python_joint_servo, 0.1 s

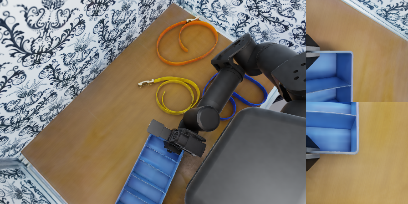R joints -37 -41 95 -133 -104 9 -87, 170 -38 66, 25 6 -97, 24 -97 0, 4. L joints 81 22 -3 -142 25 9 31, 95 260 72, 62 15 -77, 24 -97 0, 3. Camera 176 51 840, 19 -22 -96, -76 -65 0
right.servo_j([-0.646, -0.712, 1.661, -2.320, -1.813, 0.153, -1.521])
right.gripper.move(0.004)
left.servo_j([1.409, 0.387, -0.058, -2.483, 0.443, 0.155, 0.547])
left.gripper.move(0.003)

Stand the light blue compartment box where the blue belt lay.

right.servo_j([-0.641, -0.710, 1.665, -2.314, -1.806, 0.152, -1.521])
right.gripper.move(0.000)
left.servo_j([1.400, 0.386, -0.058, -2.473, 0.443, 0.155, 0.548])
left.gripper.move(0.000)
